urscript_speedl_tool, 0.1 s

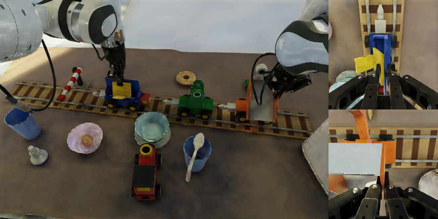R 336 529 486, 1 100 7, 99 0 -17, 5. L -174 581 611, -1 100 -3, 18 3 98, 16. Camera 705, -2 77 63, 100 3 0

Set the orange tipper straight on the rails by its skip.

speedl(in_tool([0.002, -0.012, 0.022, 0.00, -0.06, -0.06]), a=5) # right
rq_move(255) # right
speedl(in_tool([0.000, 0.000, 0.000, 0.00, 0.00, 0.00]), a=5) # left
rq_move(255) # left
